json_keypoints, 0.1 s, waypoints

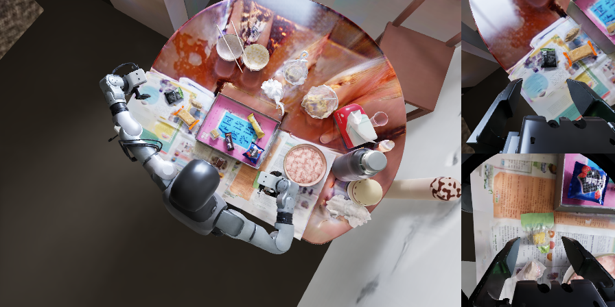R 205 -191 58, -5 37 -93, 98 17 2, 68. L 239 432 154, 46 -29 -84, -57 -82 -3, 72. Camera 87 -80 1320, 10 7 -99, 56 -83 0
{"right": {"points": [210.9, -235.6, 169.1, 161.7, -198.8, 57.0, 248.4, -183.5, 58.5]}, "left": {"points": [184.3, 466.3, 255.3, 213.2, 394.1, 153.1, 265.3, 469.4, 155.7]}}

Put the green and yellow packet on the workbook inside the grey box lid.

{"right": {"points": [210.2, -235.3, 166.2, 157.8, -202.9, 54.1, 244.3, -184.9, 53.8]}, "left": {"points": [183.9, 466.0, 255.4, 213.0, 393.6, 153.4, 265.2, 469.3, 155.9]}}
